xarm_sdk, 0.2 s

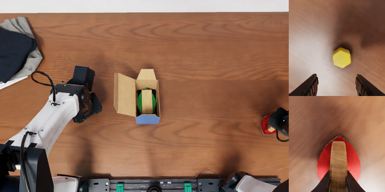R 229 -454 60, 32 -26 -91, -63 -78 1, 16. L 269 236 52, 10 10 -99, 51 -86 -3, 42. Camera 61 32 795, 34 0 -94, 0 -100 0
right.set_servo_cartesian([229.0, -453.6, 60.0, 179.5, -24.3, -38.8])
right.set_gripper_position(141)
left.set_servo_cartesian([269.1, 235.9, 52.1, -178.1, -7.6, 30.5])
left.set_gripper_position(375)

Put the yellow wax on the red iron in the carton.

right.set_servo_cartesian([229.1, -453.7, 60.0, 179.5, -24.3, -38.8])
right.set_gripper_position(0)
left.set_servo_cartesian([268.4, 237.9, 33.6, -177.5, -7.4, 35.0])
left.set_gripper_position(368)
